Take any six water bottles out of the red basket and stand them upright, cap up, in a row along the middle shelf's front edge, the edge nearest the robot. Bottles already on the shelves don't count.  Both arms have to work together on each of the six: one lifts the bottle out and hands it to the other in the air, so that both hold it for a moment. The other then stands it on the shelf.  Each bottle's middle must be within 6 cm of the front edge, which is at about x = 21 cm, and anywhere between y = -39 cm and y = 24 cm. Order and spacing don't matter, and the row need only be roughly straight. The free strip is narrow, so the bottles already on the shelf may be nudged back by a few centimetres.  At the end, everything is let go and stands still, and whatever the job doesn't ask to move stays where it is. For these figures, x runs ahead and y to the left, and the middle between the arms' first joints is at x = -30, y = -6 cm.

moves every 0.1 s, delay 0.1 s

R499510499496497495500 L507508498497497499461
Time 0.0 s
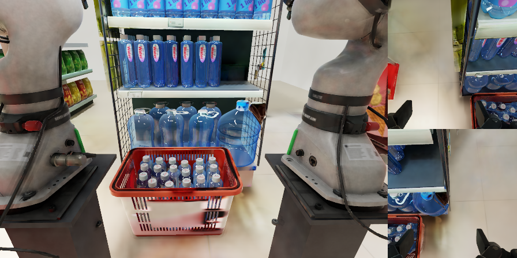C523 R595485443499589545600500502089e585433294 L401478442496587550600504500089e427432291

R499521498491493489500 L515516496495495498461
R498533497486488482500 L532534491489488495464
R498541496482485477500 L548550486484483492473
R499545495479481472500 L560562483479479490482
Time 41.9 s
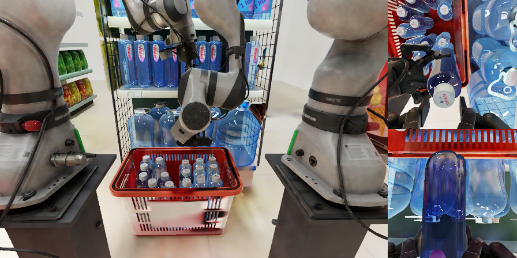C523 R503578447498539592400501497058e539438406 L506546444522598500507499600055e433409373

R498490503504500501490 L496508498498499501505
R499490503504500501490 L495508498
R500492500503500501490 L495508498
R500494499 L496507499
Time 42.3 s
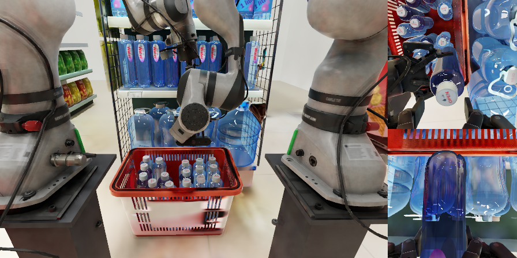C523 R503577449498536593400501497058e539439406 L505547443521598498507500600061e433409374

R500496498 L497505500
R501497497 L498502501
R502498497
R502498498 L499499502
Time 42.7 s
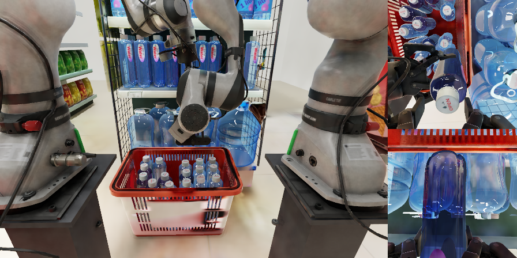C523 R502576448497536593400501497058e539439406 L505548443521598498506501600061e433409375

R503499498 L500498502
R503499499 L500498501
R502499500 L490498501
R502498500 L480498500501502500500
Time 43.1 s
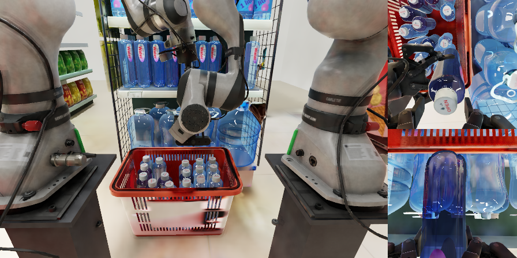C523 R503576448497536593400500497058e539439406 L505548443521598498506501600061e433409374

R504491503 L457498499501508500500
R507484506 L436498496501514500500
R515467513 L418499493501518500500
R522452518 L409500490501521499500
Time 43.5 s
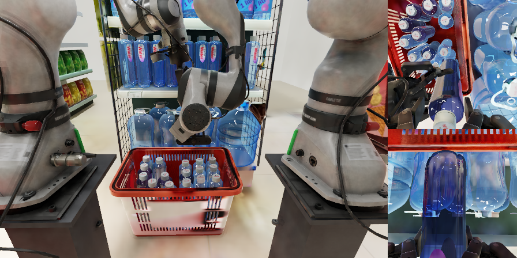C523 R503573449497535594400500497058e541435404 L491550444520598495515502599061e430408372

R531436524 L419518488501522499490
R536423528 L432535488501523498490
R540414531 L460559489501518498493
R541410532500498498490 L483577493501512498500
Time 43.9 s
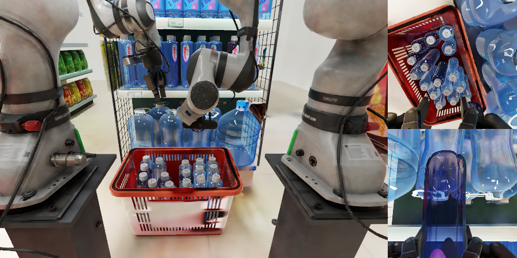C523 R512557457499536593400498500058e553422393 L467557442518598492534502594050e427409374

R540413534501497498490 L499591496501507498500
R538418535502496498490 L506599498500504498500
R533433535502497498490 L508602500500502497500
R529446534501497498490 L509602504
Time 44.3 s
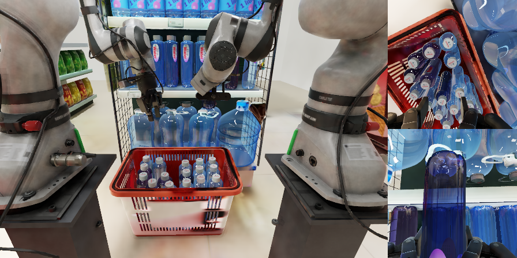C523 R525533468499534594400498499058e568408372 L465584439517598492539501592050e428421397

R520463529500498498490 L509595506
R513476525499498498490 L507589507
R505486518499498498490 L505571508
R499492513498497498490 L503555509
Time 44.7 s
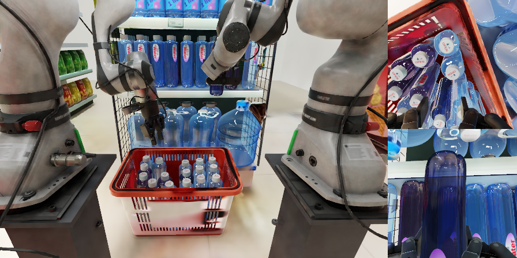C523 R530527473499533594400499500058e572406364 L466605439519598491539501592050e429436415

R496495510498497498490 L502534508
R495495509498498498490 L501518508
R495494510 L500507507
R496494510 L499502505
